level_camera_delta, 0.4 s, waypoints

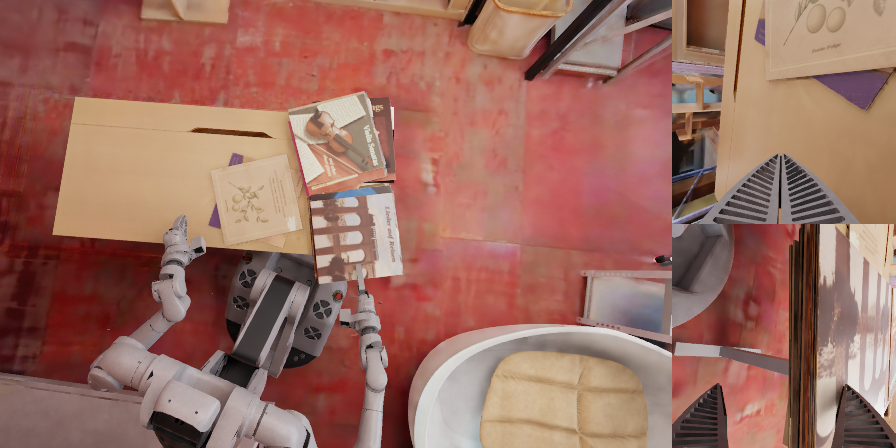R 86 1498 -33, -9 65 75, -7 -76 65, 119. L -569 1404 188, -18 64 75, 15 77 -62, 0. Camera 1520, 0 99 12, 100 0 0

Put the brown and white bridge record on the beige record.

R506503441498500500499 L500500500500500500500
